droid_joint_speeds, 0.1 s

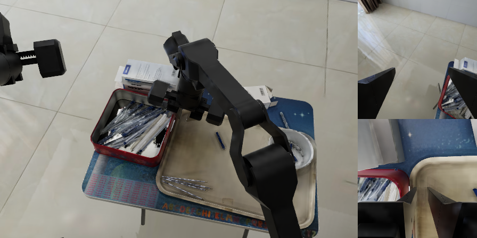R joints 33 142 128 -71 -4 41, 414 56 35, 5 11 -99, -13 -98 -11, 16. L joints 22 71 75 -45 -2 0, 329 365 273, 68 31 -66, 39 -92 -2, 86. Camera -31 -9 719, 54 9 -84, 17 -98 0

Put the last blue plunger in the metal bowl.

[-0.15, -0.38, -0.69, 0.16, 0.05, -0.79, 0.80, 0.00, 0.00, 0.00, 0.00, 0.00, 0.00, 0.00]
